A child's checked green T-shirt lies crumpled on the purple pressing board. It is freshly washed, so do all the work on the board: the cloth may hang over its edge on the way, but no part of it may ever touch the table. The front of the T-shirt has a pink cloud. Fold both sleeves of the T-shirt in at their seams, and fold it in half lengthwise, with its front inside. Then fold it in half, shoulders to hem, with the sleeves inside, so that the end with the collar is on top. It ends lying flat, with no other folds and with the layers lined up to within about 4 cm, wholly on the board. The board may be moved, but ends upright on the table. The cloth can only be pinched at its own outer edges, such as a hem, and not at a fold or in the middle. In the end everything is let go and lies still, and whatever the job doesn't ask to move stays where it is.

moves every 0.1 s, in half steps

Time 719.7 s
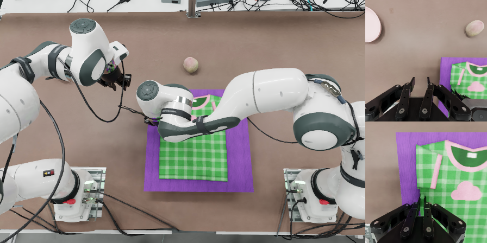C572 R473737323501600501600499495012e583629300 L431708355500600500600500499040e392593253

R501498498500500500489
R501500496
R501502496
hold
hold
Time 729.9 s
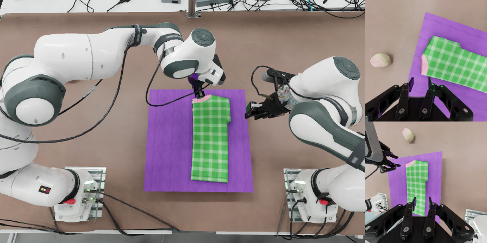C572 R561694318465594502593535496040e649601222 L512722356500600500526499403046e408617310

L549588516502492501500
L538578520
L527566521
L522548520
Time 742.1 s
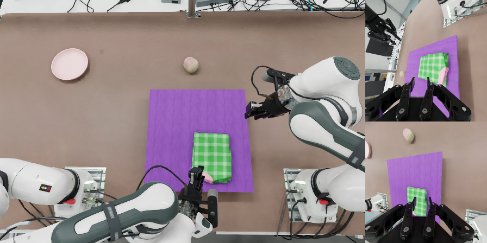C572 R560694318464593502593536496040e649601222 L514702269533567566507568427040e388603219

L502502497
L501502496
hold
hold
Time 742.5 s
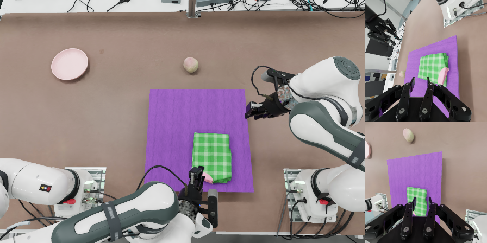C572 R560694318464593502593536496040e649601222 L515702269534567566507568427040e388603219

done
